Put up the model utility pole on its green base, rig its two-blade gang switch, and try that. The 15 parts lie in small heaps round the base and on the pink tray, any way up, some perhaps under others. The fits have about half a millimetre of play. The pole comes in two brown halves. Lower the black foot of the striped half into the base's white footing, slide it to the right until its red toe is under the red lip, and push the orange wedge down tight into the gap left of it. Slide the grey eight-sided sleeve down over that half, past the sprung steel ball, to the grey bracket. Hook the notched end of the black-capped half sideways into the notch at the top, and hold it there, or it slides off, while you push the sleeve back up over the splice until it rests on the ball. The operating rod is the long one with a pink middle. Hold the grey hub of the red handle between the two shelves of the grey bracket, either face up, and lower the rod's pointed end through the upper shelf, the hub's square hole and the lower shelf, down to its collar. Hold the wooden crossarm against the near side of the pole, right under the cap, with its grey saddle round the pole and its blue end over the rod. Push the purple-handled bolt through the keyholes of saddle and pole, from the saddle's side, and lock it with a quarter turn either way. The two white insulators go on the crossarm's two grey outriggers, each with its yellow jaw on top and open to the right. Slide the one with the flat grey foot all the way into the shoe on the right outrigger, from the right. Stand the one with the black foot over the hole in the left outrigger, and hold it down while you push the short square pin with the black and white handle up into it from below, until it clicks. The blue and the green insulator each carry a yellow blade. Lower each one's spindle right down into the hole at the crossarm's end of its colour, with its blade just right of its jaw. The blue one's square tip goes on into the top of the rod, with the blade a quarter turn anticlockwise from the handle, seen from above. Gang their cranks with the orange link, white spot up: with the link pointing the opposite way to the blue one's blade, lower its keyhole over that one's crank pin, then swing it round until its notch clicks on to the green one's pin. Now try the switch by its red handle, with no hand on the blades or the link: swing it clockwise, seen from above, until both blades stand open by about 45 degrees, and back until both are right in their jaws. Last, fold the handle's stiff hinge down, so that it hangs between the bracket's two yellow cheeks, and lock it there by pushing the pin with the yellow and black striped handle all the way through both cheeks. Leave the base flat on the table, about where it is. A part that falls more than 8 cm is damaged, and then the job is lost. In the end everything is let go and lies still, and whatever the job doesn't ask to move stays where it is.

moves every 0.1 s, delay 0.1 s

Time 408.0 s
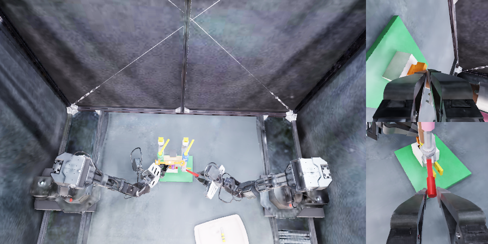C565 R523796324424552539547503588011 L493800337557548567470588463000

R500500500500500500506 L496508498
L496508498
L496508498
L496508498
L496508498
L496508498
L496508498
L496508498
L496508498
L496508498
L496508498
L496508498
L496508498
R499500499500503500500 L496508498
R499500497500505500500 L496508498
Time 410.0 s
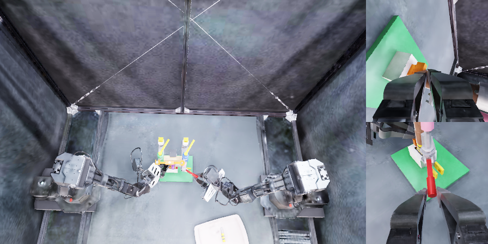C565 R522796323430551549559504581011 L493800337557548567470588463000

R496502495500512499500 L496508498
R496502495500513499500 L496508498
R495501494499514499500 L496508498
R494501495499515500500 L496508498
R494502495500516499500 L496508498
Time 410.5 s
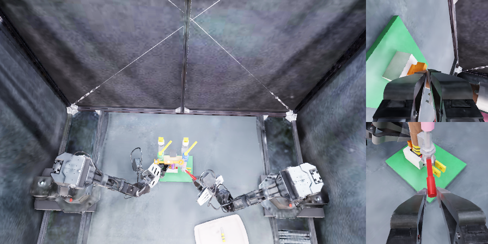C565 R520796320442552563575503566011 L493800337557548567470588463000

R494502495500515499500 L496508498
R494501496500514500500 L496508498
R496501498499509500500 L496508498
R498501500500504500500 L496508498
L496508498
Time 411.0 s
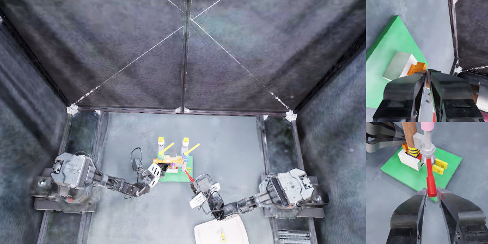C565 R518796319452552571584503554011 L493800337557548567470588463000

L496508498
L496508498
L496508498
L496508498
L496508498
L496508498
L496508498
L496508498
L496508498
L496508498
R502500502500493500500 L496508498
R505500504500487500500 L496508498
R507499507500484500500 L496508498
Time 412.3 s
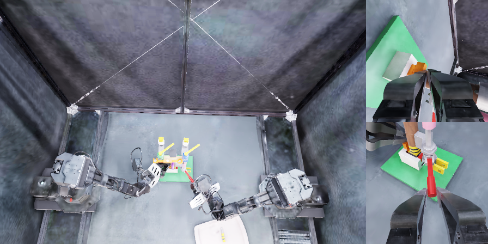C565 R519797319448552568580503560011 L493800337557548567470588463000

R508497507500483500500 L496508498
R508497507500484500500 L496508498
R508497508501485501500 L496508498
R507498508501486501500 L496508498
R506498508501487500500 L496508498
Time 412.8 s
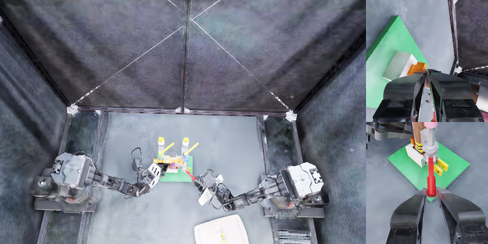C565 R521797321433552553564504577011 L493800337557548567470588463000

R506498507501488500500 L496508498
R505497507501489500500 L496508498
R505497508501490500500 L496508498
R505498507501490500500 L496508498
R504498507501491501500 L496508498
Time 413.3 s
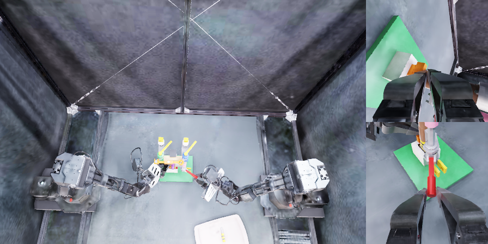C565 R523797323425553540549504587011 L493800337557548567470588463000

R505497507501491501500 L496508498
R504497507502492500500 L496508498
R504497507501492500500 L496508498
R503497507501493501500 L496508498
R504498507501493501500 L496508498
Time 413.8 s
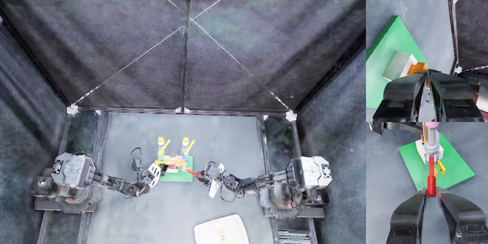C565 R523797325421553530538504593011 L493800337557548567470588463000

R504497507501493501500 L496508498
R503497507501494501500 L496508498
R503497507501494501500 L496508498
R503497507501494501500 L496508498
R503496507501494501500 L496508498
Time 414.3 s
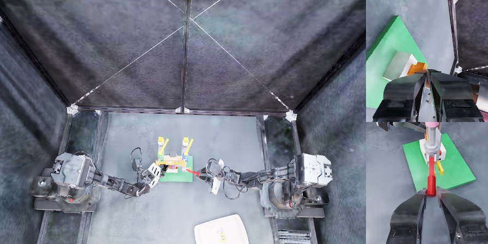C565 R524797326418552521527504596011 L493800337557548567470588463000

R503497507501494501500 L496508498
R503497507501494501500 L496508498
R502497507500494501500 L496508498
R502497507500494501500 L496508498
R502497507501494501500 L496508498
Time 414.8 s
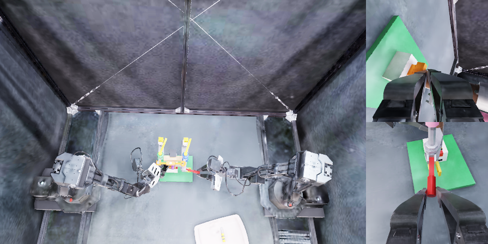C565 R525797328416553512516503599011 L493800337557548567470588463000

R501498507501493501500 L496508498
R501498507500493501500 L496508498
R501499507500493501500 L496508498
R501500506500493500500 L496508498
R501500506500492500500 L496508498
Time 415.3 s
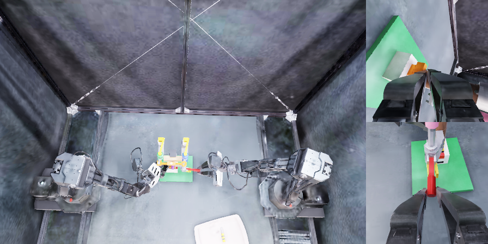C565 R525797330415552501503502600011 L493800337557548567470588463000

R501500507499492500500 L496508498
R500500507500491501500 L496508498
R500500507500491501500 L496508498
R500500507499492501500 L496508498
R500500506499492500500 L496508498
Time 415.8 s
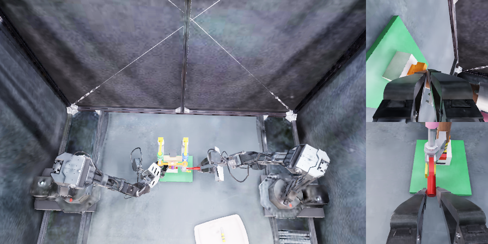C565 R525797332415552490489502599011 L493800337557548567470588463000

R500499505499496500500 L496508498
R500500503 L496508498
L496508498
R500500502 L496508498
L496508498
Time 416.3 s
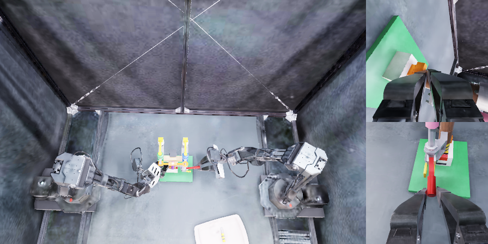C565 R525797333416552486485502599011 L493800337557548567470588463000

L496508498
L496508498
L496508498
L496508498
L496508498
L496508498
L496508498
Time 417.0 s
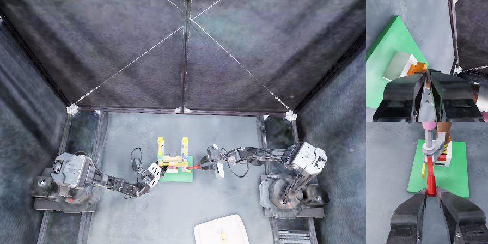C565 R525796334415552487486503599011 L493800337557548567470588463000

L496508498
L496508498
R500499499500501500500 L496508498
R501500498500503500500 L496508498
R501500496500504500500 L496508498
R501499496501504500500 L496508498
R501499496501504500500 L496508498
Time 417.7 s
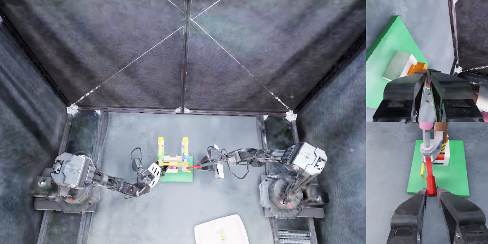C565 R525797333415551491492504600011 L493800337557548567470588463000

R501499496501504500500 L496508498
R501498496501504500500 L496508498
R501498495501504500500 L496508498
R501497496502503500500 L496508498
R501498496502503500500 L496508498
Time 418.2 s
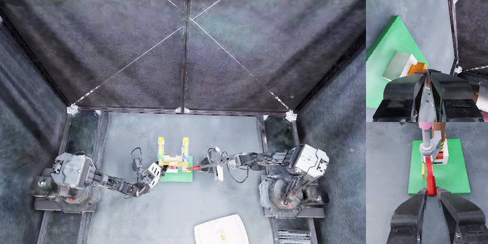C565 R525797332414552496498504600011 L493800337557548567470588463000

R501498496501503500500 L496508498
R501498495501503500500 L496508498
R501498496 L496508498
R501498498 L496508498
R501498497 L496508498
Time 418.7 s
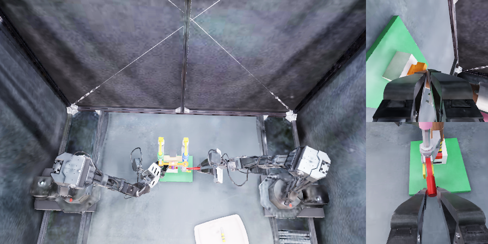C565 R525797332414552500503504600011 L493800337557548567470588463000

R500498498 L496508498
R501499498 L496508498
R501499498 L496508498
R500499498 L496508498
R500499498 L496508498
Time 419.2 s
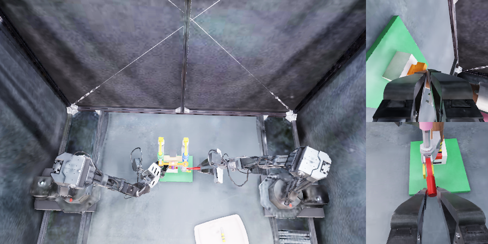C565 R525796332414551501503503600011 L493800337557548567470588463000

L496508498
L496508498
L496508498
L496508498
L496508498
R499500499500501500500 L496508498
R499500498500502500500 L496508498
R500500498500503500500 L496508498
R500500498500503500500 L496508498
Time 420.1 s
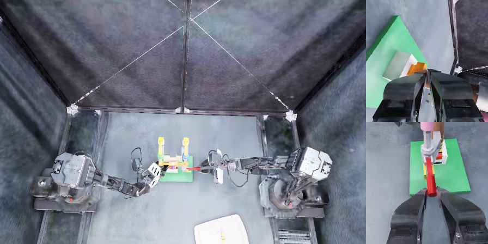C565 R525796331414552502504502600011 L493800337557548567470588463000

L496508498
L496508498
L496508498
L496508498
L496508498
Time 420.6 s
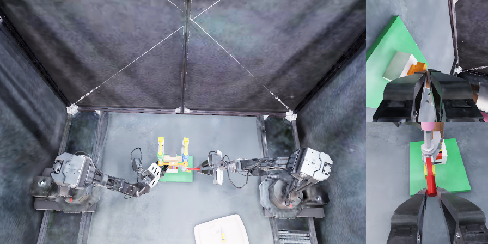C565 R525796331414552504506503600011 L493800337557548567470588463000

L496508498
L496508498
L496508498
L496508498
L496508498
L496508498
L496508498
L496508498
R500504500500500502500 L496508498
R501508500500500504500 L496508498
R500511500500501505500 L496508498
R500512501499501505500 L496508498
R499512502499501505500 L496508498
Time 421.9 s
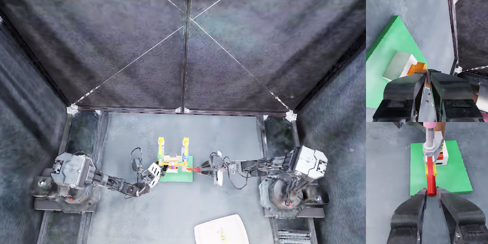C565 R525798330411546504505502600011 L493800337557548567470588463000

R498513502499501504500 L496508498
R497512503499501505500 L496508498
R497512503499501505500 L496508498
R496511504499501506500 L496508498
R495511504500501505500 L496508498
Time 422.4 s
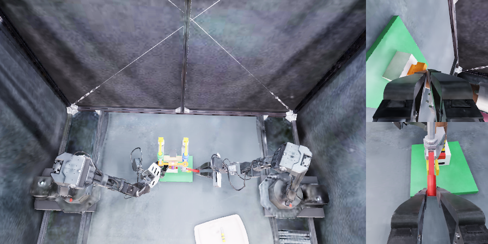C565 R524802330408539503505503600010 L493800337557548567470588463000

R494511504500501505500 L496508498
R493510504500501506506 L496508498
R494507504499501504500 L496508498
R496502503499501502506 L496508498
R497501503 L496508498
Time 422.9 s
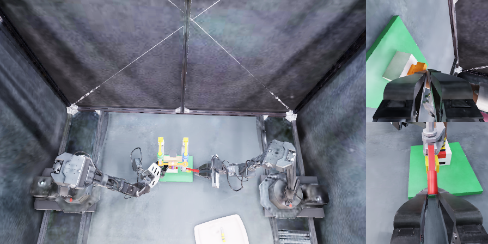C565 R522806330406534504505503600006 L493800337557548567470588463000

R498501502 L496508498
R498501502 L496508498
R498501502 L496508498
R498501502 L496508498
L496508498
L496508498
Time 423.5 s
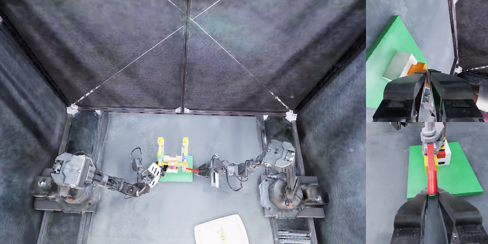C565 R522806330406534504505503600006 L493800337557548567470588463000

L496508498
L496508498
L496508498
L496508498
R496503500500500502500 L496508498
R492508500500500503500 L496508498
R488508499501500504500 L496508498
R486507498501500505500 L496508498
R484505498501500506500 L496508498
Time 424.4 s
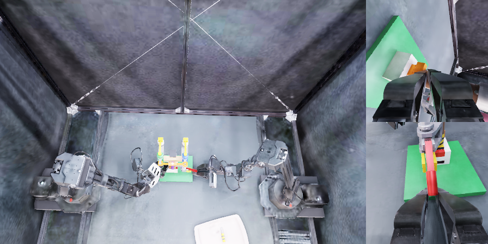C565 R519809331405531505506504600006 L493800337557548567470588463000

R482502498501499507500 L496508498
R481499499501499507500 L496508498
R483500498501499505500 L496508498
R488500498501500503500 L496508498
R495500498501500501506 L496508498
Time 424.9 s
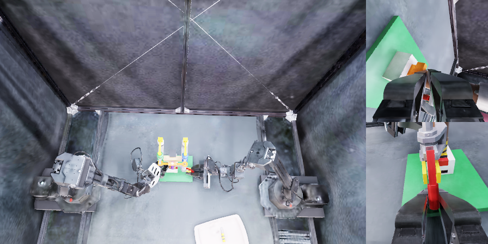C565 R511810331403522505506504600003 L493800337557548567470588463000

L496508498
R501501498500499500506 L496508498
R501501498 L496508498
R502501498 L496508498
R502501499 L496508498
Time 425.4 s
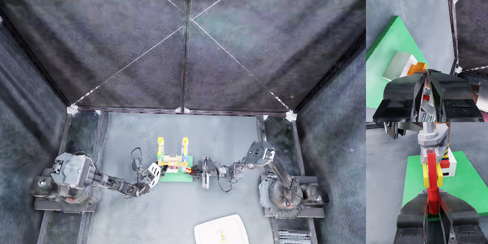C565 R511810331402522505506504600002 L493800337557548567470588463000

R502501499 L496508498
L496508498
L496508498
L496508498
L496508498
L496508498
R500500500500501500525 L496508498
R500500499500500500525 L496508498
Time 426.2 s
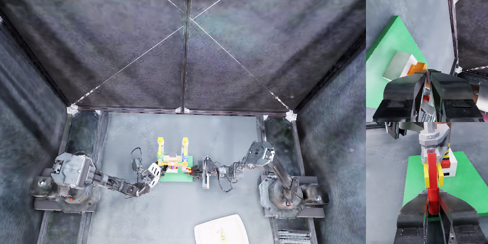C565 R511810331402521504505504600010 L493800337557548567470588463000

R500500500500500500516 L496508498
L496508498
L496508498
L496508498
L496508498
R505499500501500498500 L496508498
R510497500502500497500 L496508498
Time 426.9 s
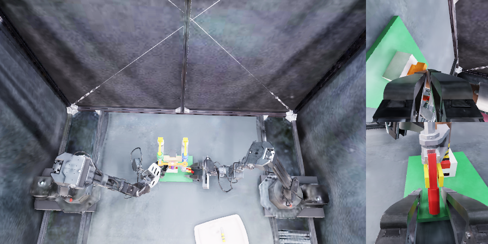C565 R511810331403522504505503600026 L493800337557548567470588463000

R514495501502500497500 L496508498
R514493502502500497500 L496508498
R514492505503500498500 L496508498
R513491504503500498500 L496508498
R508492504 L496508498
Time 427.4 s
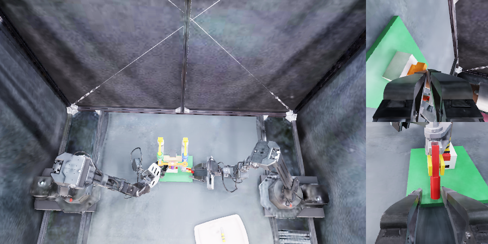C565 R518809330404528504504500600026 L493800337557548567470588463000

R503493503 L496508498
R500495503 L496508498
R499495503 L496508498
R499495503 L496508498
R499495503 L496508498
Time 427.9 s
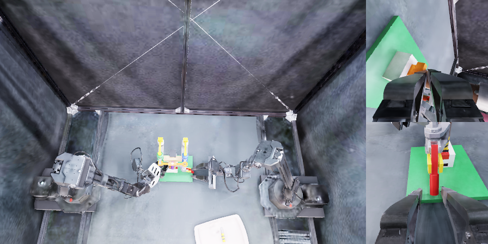C565 R518808330404528504504500600026 L493800337557548567470588463000

R500496503 L496508498
R500498502 L496508498
L496508498
L496508498
L496508498
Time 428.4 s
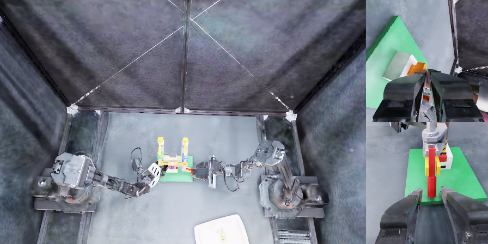C565 R518808331404527504504499600026 L493800337557548567470588463000

L496508498
L496508498
R500500500500500500475 L496508498
R500500500500500500475 L496508498
R500500500500500500487 L496508498
R500500500500500500491 L496508498
R500500500500500500491 L496508498
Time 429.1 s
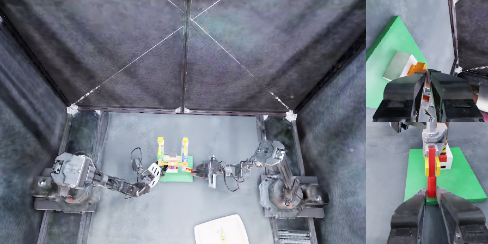C565 R518808331404527504504499600011 L493800337557548567470588463000

R500500500500500500491 L496508498
R495502500500500501491 L496508498
R491504500500500502491 L496508498
R486505499500500503491 L496508498
R483506499500500504491 L496508498
R481504499500499504491 L496508498
R481502497500499504491 L496508498
R486501498 L496508498
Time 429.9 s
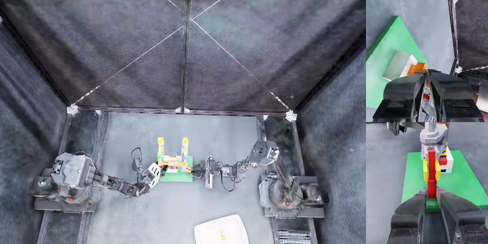C565 R514809331403523505505499600010 L493800337557548567470588463000

R491501498 L496508498
R494501498 L496508498
R494501497 L496508498
R494501497 L496508498
R495501498 L496508498
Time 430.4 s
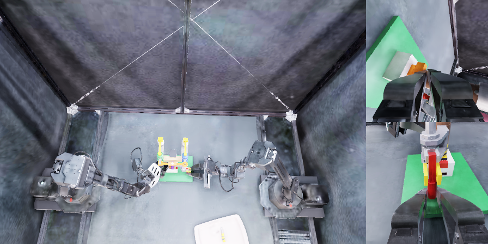C565 R512809332403522505505499600010 L493800337557548567470588463000

R496500498 L496508498
R498501498 L496508498
R499501498 L496508498
R499501497 L496508498
R500500498 L496508498
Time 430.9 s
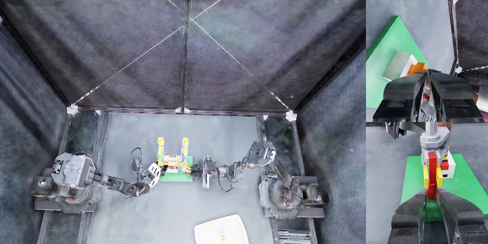C565 R511809332402521505505499600010 L493800337557548567470588463000

L496508498
L496508498
L496508498
L496508498
R500500499500500500523 L496508498
R500500499500500500523 L496508498
R500500500500500500517 L496508498
R501500503 L496508498
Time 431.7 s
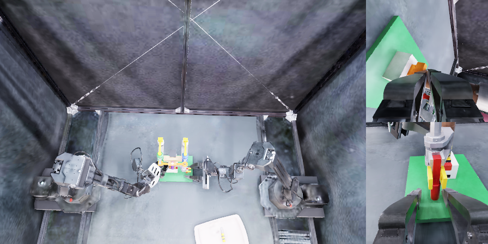C565 R511809330402521504504499600030 L493800337557548567470588463000

R501500504 L496508498
R501500503 L496508498
R501500502 L496508498
R508499503 L499503499499500501500
R516498503 L501497501
R528495502 L497491496500500501500
R535492501 L493483490
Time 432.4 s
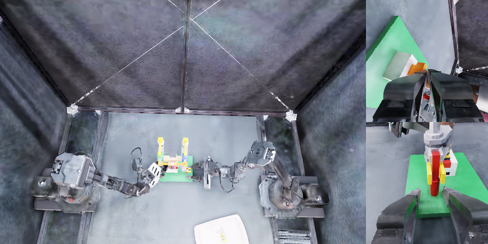C565 R515809330402522504504500600030 L493799337556549567469587462000

R531476504496506505500 L490479486
R524463507492511509500 L488478483
R508448511484518517500 L490487488
R495439513478522523500 L493495494
R490438509474521527500 L496499498
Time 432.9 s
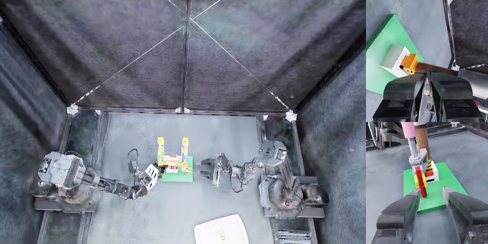C565 R522793335403507522523520595030 L491792333557548567470587462000

R490440508472519528500 L496499498
R493445508471518529500 L496499498
R495448507471517530500 L497499498
R498456502470515531500 L498500498
R501462499470513531500 L499500498
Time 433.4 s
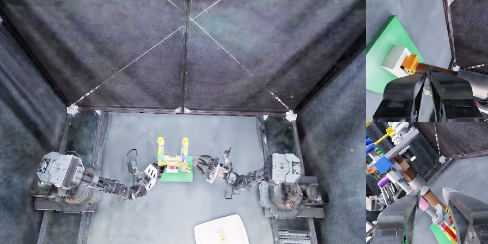C565 R519770338418482553523575562030 L490792333557549567470587462000

R503469496469512531500
R505473494469511531500
R507481490468510530500
R509487486467510529500
R510494482466510529500
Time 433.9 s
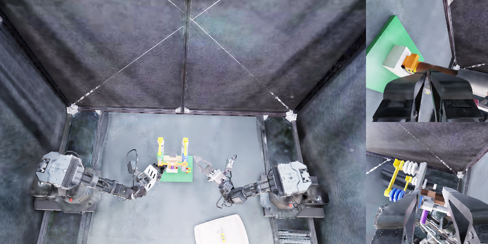C565 R522762335439480577487598515030 L490792333557548566470587462000

R510500479466509528500
R511506474466509527500
R511510470465510527500
R512516462464511525500
R512521458464511524500
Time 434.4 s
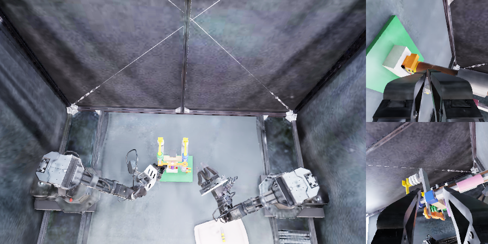C565 R527766325457500590449583476030 L490792333557548566470587462000

R514525450463512523500
R516528445463513522500
R518532436462514519500
R520534431463515517500
R522535427464515514500
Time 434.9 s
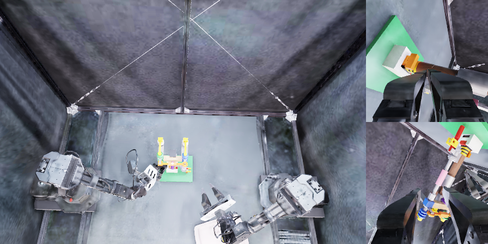C565 R535778302471539588418538457030 L490792333557548566470587462000

R524534425466516511500
R526532424468516507500
R527531424470516506500
R529529426472516504500
R530527427474516502500
